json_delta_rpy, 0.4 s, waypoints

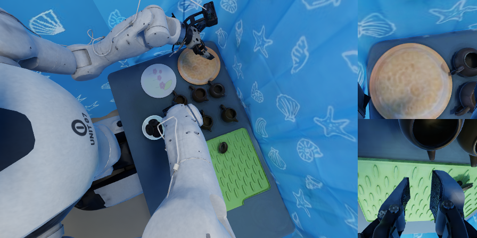R 369 -63 103, 12 -9 -99, 98 18 11, 23. L 562 243 212, 81 -13 -57, -14 -99 2, 120. Camera 297 -106 821, 7 17 -98, 94 -35 1

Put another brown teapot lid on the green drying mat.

{"right": {"position": {"x": -111.0, "y": 90.3, "z": 5.6}, "rotation": {"roll": 4.2, "pitch": -1.1, "yaw": -27.3}}}
